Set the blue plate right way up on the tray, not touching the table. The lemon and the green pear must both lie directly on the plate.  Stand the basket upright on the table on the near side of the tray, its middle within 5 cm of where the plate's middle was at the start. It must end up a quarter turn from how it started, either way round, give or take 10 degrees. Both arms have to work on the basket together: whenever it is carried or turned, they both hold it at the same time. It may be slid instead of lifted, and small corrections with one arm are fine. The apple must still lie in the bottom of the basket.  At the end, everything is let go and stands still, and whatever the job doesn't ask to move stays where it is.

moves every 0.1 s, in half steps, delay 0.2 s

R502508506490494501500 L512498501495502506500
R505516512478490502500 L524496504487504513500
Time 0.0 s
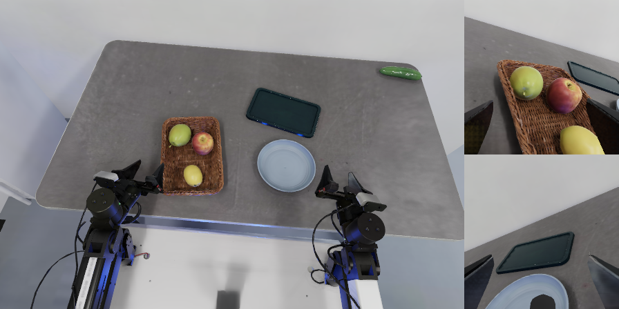C562 R576672331498505600590544499084 L446678338537517591588462471084

R503520518466480505500 L535490507478504524500
R502526522458472505500 L541486511474504530500
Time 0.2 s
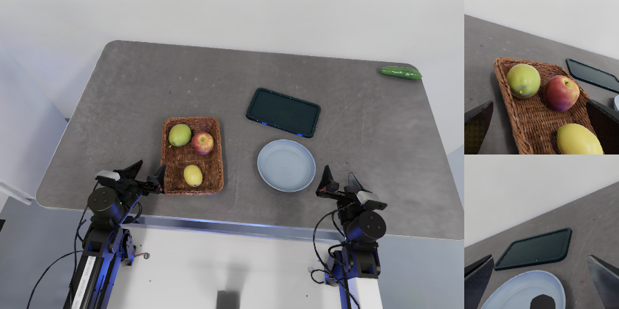C562 R577674332498510599590545498084 L448678338539520590588463470084

R502534526450466506500 L551484512471506537500
R502538526446464506500 L555490511465506541500
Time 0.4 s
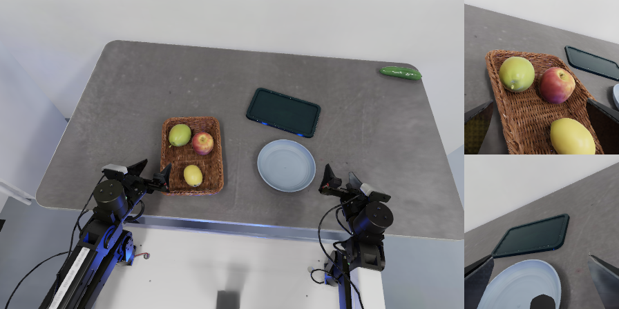C562 R579677333492523597589546496084 L453677339540530587590467470084

R504540524444466507500 L559490509463508541500
R504544522444466507500 L557492507461508543500
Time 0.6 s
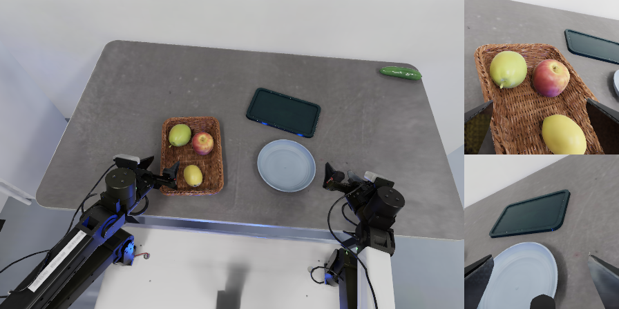C562 R580680336482539590588548497084 L459675340539544581592475470084

R506542520446468504500 L551496506463506539500
R505540516450470504500 L545498504467506535500
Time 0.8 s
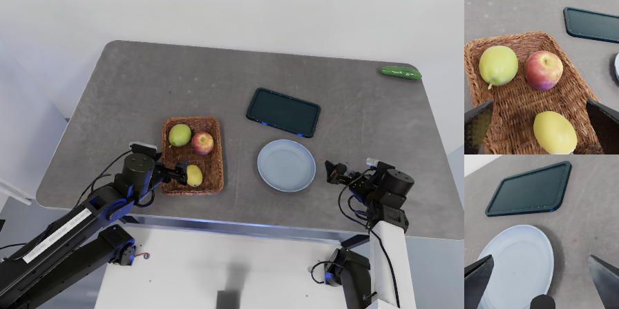C562 R581683339472554579586550496084 L466673341535558574593484468084

R503530510460474505500 L532502501474504528500
R500526504468480505500 L524502500480502522500
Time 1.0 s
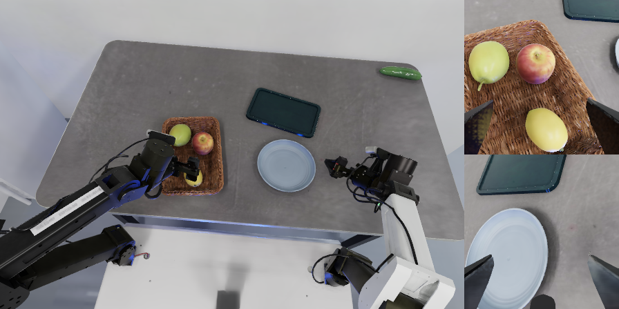C562 R582687341464567566586551495084 L471672342530569566594492466084

R498514500482488503500 L510504499487500513500
R498506496492494501500 L502504498495500506500
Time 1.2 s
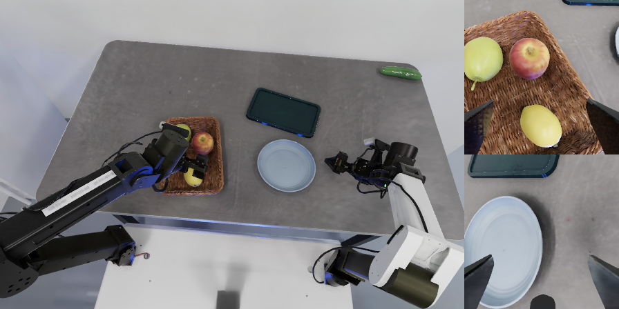C562 R583689343459573554585552495084 L475672342525576560594497465084

R498502496 L498504498
hold
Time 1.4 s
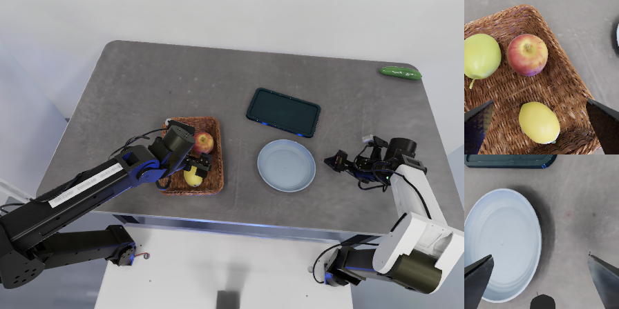C562 R583690343457575549585552495084 L476672342523579557594498465084

hold
hold
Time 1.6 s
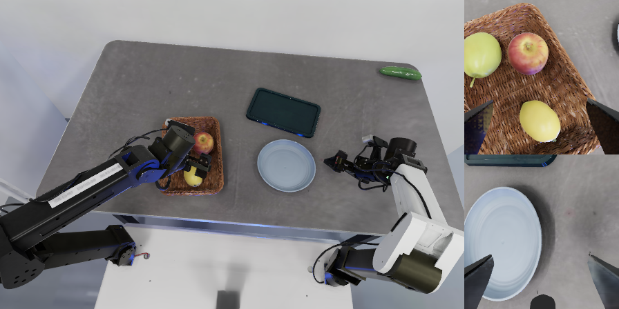C562 R583690342457576549585552495084 L475672342523579557594499465084

hold
hold
hold
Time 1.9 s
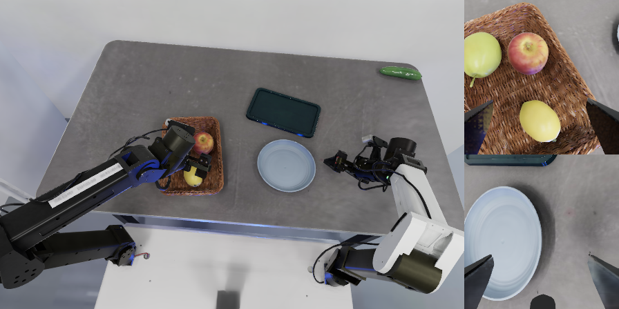C562 R583690342456576549585552495084 L475672342522579557594499465084

hold
hold
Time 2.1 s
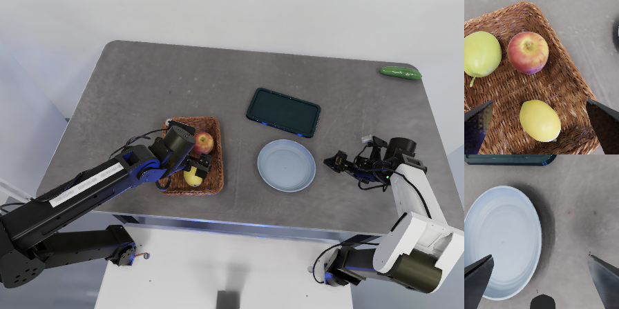C562 R583690342456576549585552495084 L475672342522580556594499465084

R493514511502502500460 L500510496502488500492
R484528521504502500460 L500520494502478500492
R472550530504504500460 L497538490504460500495
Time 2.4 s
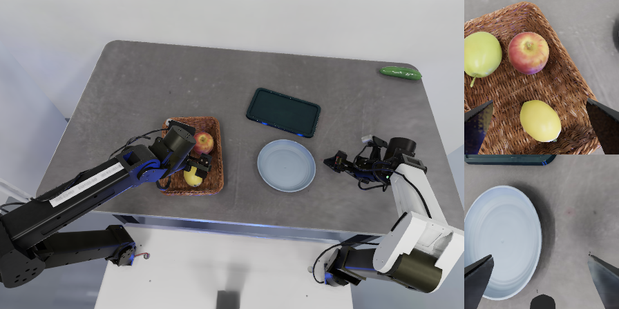C562 R582691343456576549585552496077 L475672341521579557594499466082

R467562537506506500478 L497548486506446498500
R469560535506506500490 L493570489508436497500
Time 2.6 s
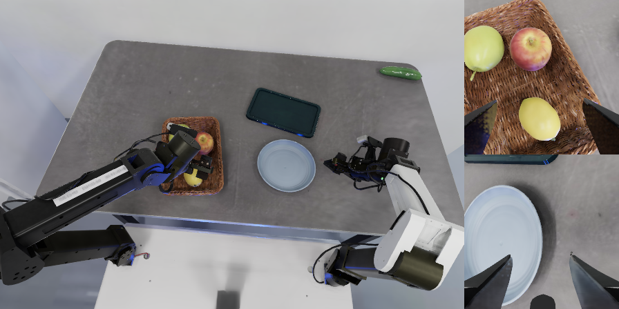C562 R580694344456576549585552496044 L476675340516579559596500473077

R474550530506504500500 L489588493510432495500
R482536522 L491594507508452495500
